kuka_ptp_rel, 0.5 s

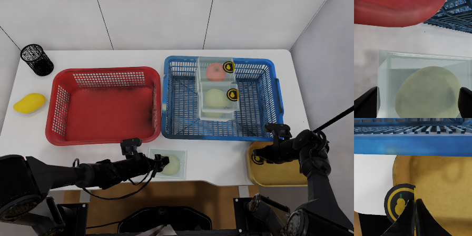R joints -26 69 -31 14 54 -33, 168 -339 111, 13 17 -98, -3 -98 -17, 1. L joints -58 94 -25 2 -19 -61, 172 16 64, 33 -59 -74, -9 -79 60, 76. Camera -21 -21 902, 39 -4 -92, -3 -100 3

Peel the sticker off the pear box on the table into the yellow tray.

R: PTP_REL {A1 -10.58, A2 11.29, A3 -4.60, A4 -2.82, A5 -2.91, A6 -10.80}
R: GRIP(0.0)
L: GRIP(74.7)
